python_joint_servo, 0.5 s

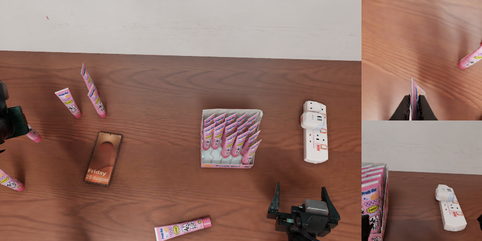R joints 4 1 1 -4 10 -7, 242 -267 196, 99 -12 -6, -11 -98 15, 96. L joints 25 91 74 -33 5 5, 395 436 205, 60 22 -77, 33 -94 -1, 6. Camera 75 -4 878, 44 2 -90, 4 -100 0
right.servo_j([0.073, 0.017, 0.026, -0.070, 0.181, -0.128])
right.gripper.move(0.096)
left.servo_j([0.440, 1.597, 1.294, -0.570, 0.079, 0.088])
left.gripper.move(0.006)

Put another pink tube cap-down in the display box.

left.servo_j([0.336, 1.468, 1.182, -0.574, 0.117, 0.127])
left.gripper.move(0.000)
